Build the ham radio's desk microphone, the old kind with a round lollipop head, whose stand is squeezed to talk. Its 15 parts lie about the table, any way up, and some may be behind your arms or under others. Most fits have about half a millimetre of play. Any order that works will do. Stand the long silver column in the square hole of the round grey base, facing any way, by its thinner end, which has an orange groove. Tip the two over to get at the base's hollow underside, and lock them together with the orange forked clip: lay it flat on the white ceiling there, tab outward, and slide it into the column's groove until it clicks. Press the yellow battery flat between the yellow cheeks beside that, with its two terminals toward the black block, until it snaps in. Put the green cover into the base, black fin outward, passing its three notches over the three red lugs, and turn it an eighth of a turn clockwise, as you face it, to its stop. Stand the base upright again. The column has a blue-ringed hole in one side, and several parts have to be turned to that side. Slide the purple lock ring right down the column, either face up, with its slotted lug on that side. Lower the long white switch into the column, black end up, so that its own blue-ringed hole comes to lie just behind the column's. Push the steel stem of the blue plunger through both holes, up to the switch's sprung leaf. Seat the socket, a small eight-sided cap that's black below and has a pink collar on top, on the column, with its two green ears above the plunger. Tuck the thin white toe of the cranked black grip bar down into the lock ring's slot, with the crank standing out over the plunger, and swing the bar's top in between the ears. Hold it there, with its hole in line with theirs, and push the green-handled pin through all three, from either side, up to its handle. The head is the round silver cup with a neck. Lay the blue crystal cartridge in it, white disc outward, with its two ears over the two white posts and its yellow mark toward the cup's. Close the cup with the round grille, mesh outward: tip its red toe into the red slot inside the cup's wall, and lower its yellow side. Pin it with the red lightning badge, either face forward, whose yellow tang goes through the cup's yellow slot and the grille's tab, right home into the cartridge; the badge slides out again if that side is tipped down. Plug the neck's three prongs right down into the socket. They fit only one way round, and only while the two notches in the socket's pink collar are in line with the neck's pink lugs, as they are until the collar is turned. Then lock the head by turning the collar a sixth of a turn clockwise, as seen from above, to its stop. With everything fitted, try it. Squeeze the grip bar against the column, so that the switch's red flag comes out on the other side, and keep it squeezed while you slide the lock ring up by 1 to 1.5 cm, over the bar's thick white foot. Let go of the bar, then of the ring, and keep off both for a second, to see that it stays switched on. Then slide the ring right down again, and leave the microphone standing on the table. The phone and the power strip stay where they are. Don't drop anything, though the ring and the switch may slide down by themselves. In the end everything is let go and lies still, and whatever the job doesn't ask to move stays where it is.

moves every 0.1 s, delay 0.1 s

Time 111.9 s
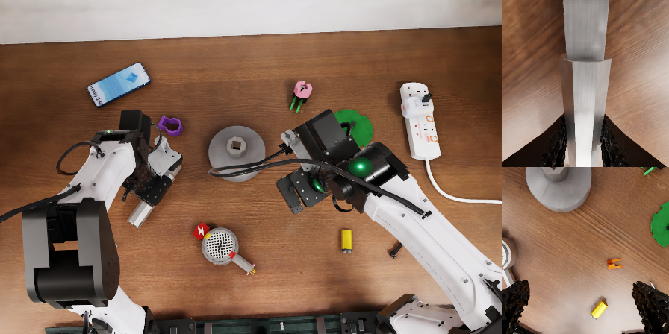C569 R527686315481594528584500555094 L444721316501600495584496446030

L494480513506530500490
L494482513506530500490
L494484514506530500490
L494487513506530500490
